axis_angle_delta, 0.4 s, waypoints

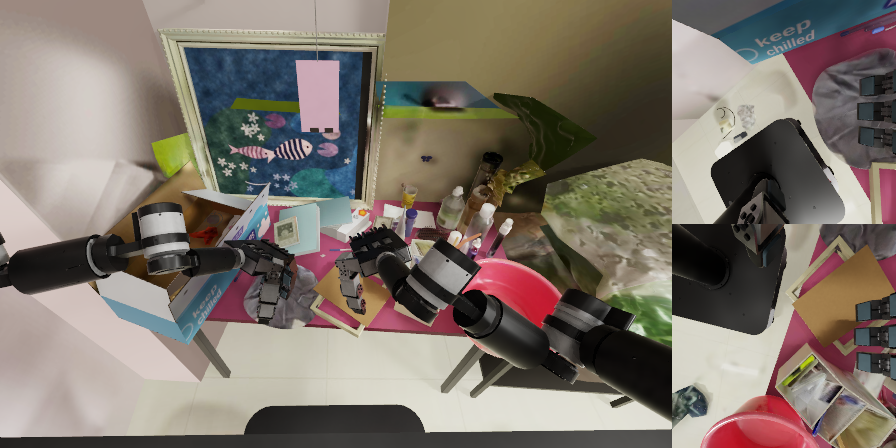R 430 -82 178, -47 -21 -86, -80 50 32, 114, tips -111 -40 144, -161 -173 131, -135 -195 131, -109 -213 123. L 417 165 144, -61 29 -74, 79 21 -58, 114, tips -111 42 144, -161 175 130, -136 197 129, -109 216 121. Base. Camera 43 0 842, 68 -1 -74, -1 -100 0

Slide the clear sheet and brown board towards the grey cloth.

right position: 0.0 0.0 0.0; rotation: -0.91 0.19 -0.37 0.2; thumb: 0.0 0.0 0.0; index: 0.0 0.0 0.0; middle: 0.0 0.0 0.0; ring: 0.0 0.0 0.0
left position: 0.0 0.0 0.0; rotation: 0.37 -0.93 0.03 0.1; thumb: 0.0 -0.1 0.0; middle: 0.0 0.0 0.0; ring: 0.0 0.0 0.0
base: 2.0 0.2 -0.2
